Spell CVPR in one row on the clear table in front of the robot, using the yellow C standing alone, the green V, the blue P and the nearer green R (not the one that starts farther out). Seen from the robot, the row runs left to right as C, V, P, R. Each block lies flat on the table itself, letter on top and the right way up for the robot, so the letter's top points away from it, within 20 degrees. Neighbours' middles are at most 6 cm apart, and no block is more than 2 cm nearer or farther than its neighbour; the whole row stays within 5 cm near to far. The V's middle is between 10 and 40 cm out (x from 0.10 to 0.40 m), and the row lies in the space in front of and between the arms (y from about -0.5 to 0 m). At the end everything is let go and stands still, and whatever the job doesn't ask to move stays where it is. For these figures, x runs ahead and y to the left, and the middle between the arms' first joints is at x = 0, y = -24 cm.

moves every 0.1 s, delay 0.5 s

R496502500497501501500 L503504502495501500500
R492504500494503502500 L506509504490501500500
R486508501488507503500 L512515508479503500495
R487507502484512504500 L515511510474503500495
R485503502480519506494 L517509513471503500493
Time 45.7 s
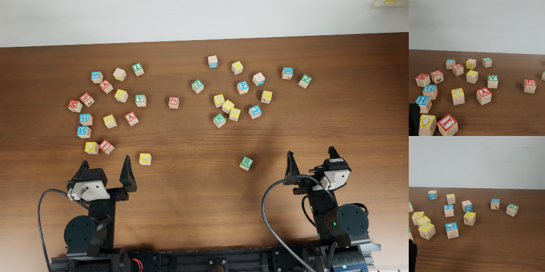C568 R562652305490510599600501510096 L438653299489511599599496511096

R483500503477525509494 L518511515469502499495
R478501505475529511493 L517514516468502499494
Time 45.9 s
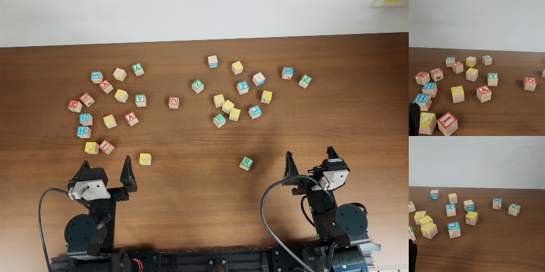C568 R560653305488512599599502512096 L439655300490516598599497511096

R474501508476532514500 L517514519469502498500
R466503510477533518494 L515514520471503498494
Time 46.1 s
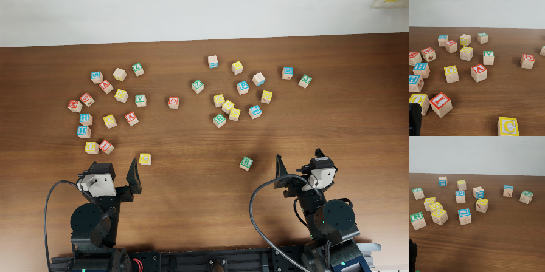C568 R554659304485523596599503514096 L442662300493533594600498507093

R458508510476532520500 L516514521472504497500
R456515510475529521495 L513509519481504496500
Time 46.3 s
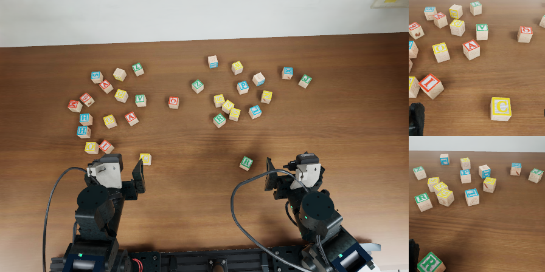C568 R548663303489540591599503511092 L445667301496553585600500504088

R454523509474526522500 L511504519489503496500
R465522509479520519500 L507497514496502497500
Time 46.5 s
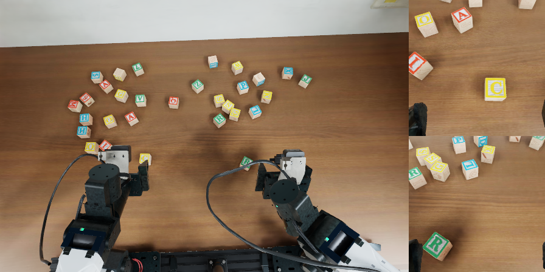C568 R545668302500558581600501499087 L448673302497572570600502502085

R477520509483516515500 L505493512
R486509507491510511500 L504490511503501498500
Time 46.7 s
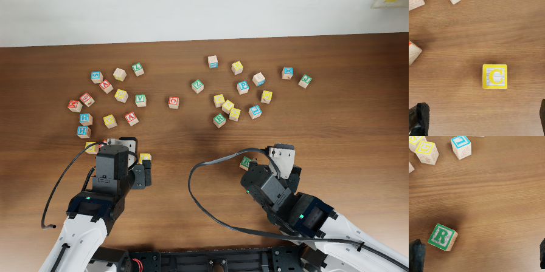C568 R540671302512572568599500483084 L449678303497586551600503501081

R489501506496505507500 L503490510503501498500
R492495506499502505500 L503490510503501498500
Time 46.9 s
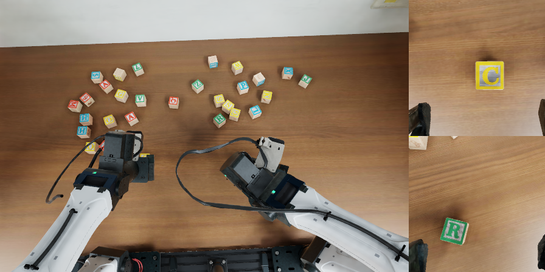C568 R534675303516582554595501469080 L451682305498592539600502499080

R493494508501502503500 L502492508
R494493509501501502500 L501496504
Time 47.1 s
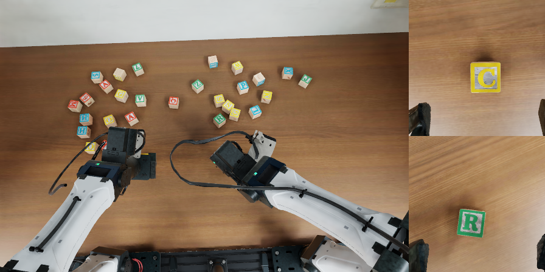C568 R530679303516588545592504461080 L451683306499594535600501499080

R495493509
R496495508
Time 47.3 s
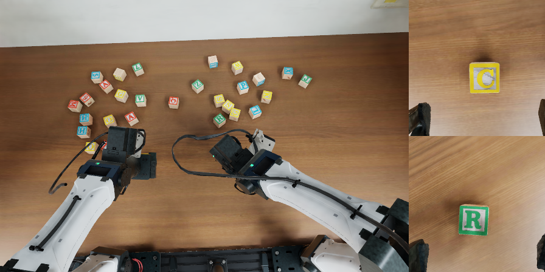C568 R529682303513592536589505454080 L452683306500594535600501498080

R499498504
hold
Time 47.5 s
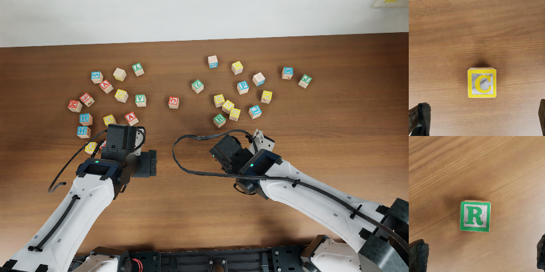C568 R528683302512593535588506454080 L452681307501593537600500498080

hold
hold
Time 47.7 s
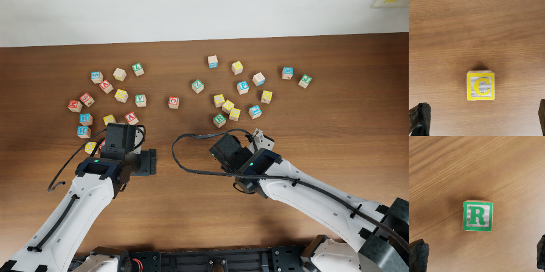C568 R528682303512593535588507453080 L452681308502593537600499498080

hold
hold
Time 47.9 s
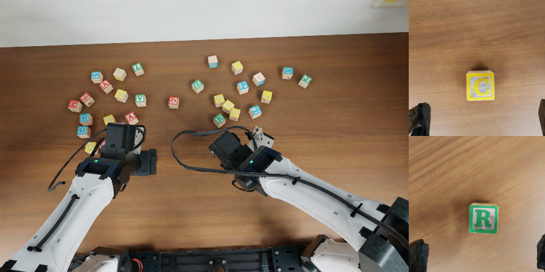C568 R527681304511593535588508452080 L452681308502593537600499498080

R501509501499500499500 L500510502499499501500
R503518503497500497500 L500520503497499501500
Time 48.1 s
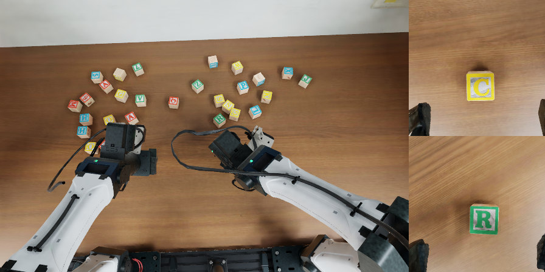C568 R527681304511593535588508452080 L452681308502593538600499498080

R505531506495501496500 L500533506494499501500
R507539508493500495500 L499542506492499501500
R507534506494500495500 L499537504493499501500
R505525503495499496500 L499527503495499501500
R501512502 L500513502
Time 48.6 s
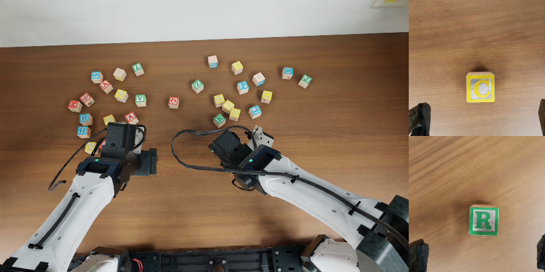C568 R527681305511593535588507452080 L452681308502593537600499498080

R499504503 L499505502
R498501503
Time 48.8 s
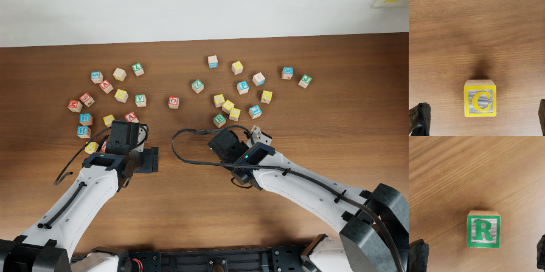C568 R528687307515594532587503451080 L453687311501594534600499498080

R498500502 L499500502
R498501502
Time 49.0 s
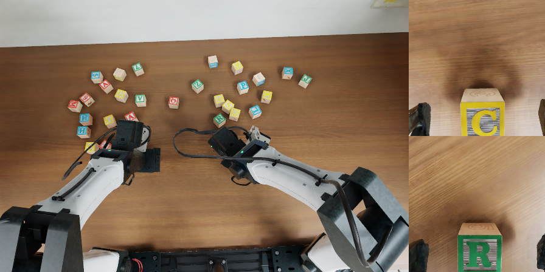C568 R530693307518594528587498450080 L452694311501595530600500498080

R498501502
R499500501501500501478 L500500500500500500478
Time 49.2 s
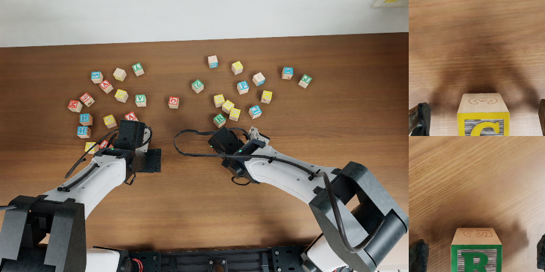C568 R530695307519595526587496451080 L452696311500596528600500498080

R500500500500500500478 L500500499500500500478
R500500499500500500460 L499500499500499500460
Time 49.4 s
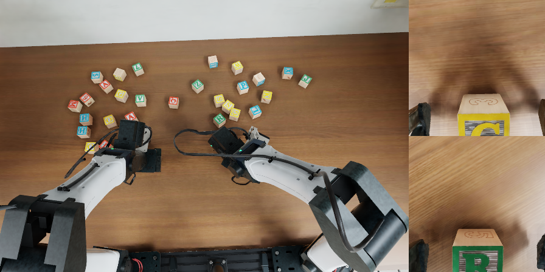C568 R530695307519595526587496451080 L452696312500596528600500498080

R500500499500500500460 L499500499500499500460
R501499499500500500477 L500500499500500500476
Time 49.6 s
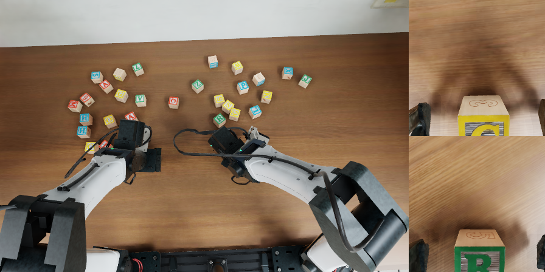C568 R530695308519595527587496451080 L452696312501596529600500498080

R501499499500500500489 L500500499500500500490
R500492500501500501489 L500492500502500500490
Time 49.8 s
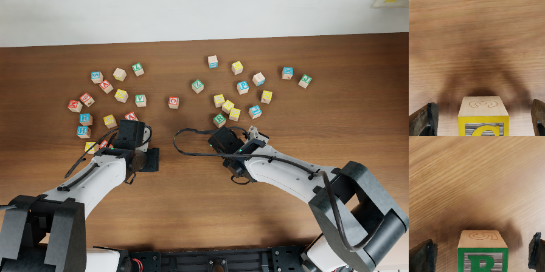C568 R530695308518594527587497451068 L452696312501596529600500498069

R500484501503500502489 L500484501503500500490
R498468503506500505490 L501468504507500499490
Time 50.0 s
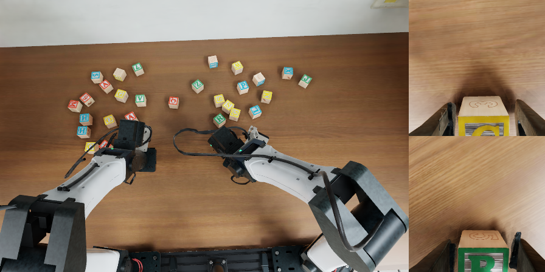C568 R529695308518594527587497451035 L452696312501596529600500498036

R496453506509500507490 L501453508511500499490
R495453507509500507490 L502453512512500499490
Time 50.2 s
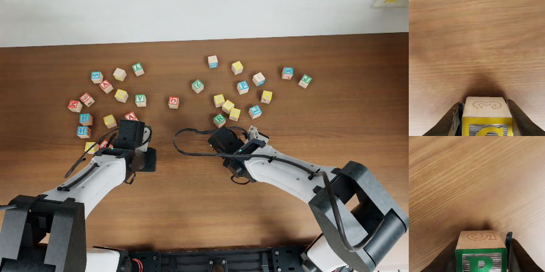C568 R529695308518594527587497451029 L452696312500596529600500498029

R494460508508500506490 L502459512511500499490
R497476505505500504490 L501476506506500499490
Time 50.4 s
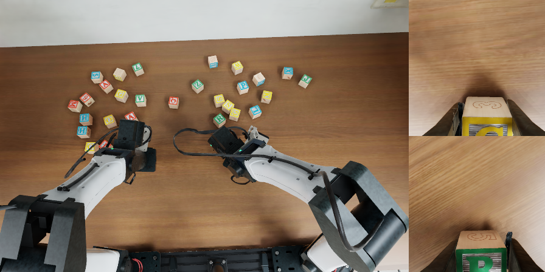C568 R529695308518594527587497451029 L452696312500596529600500498029

R499486503503500502490 L501486503503500499490
R500491502 L501491503
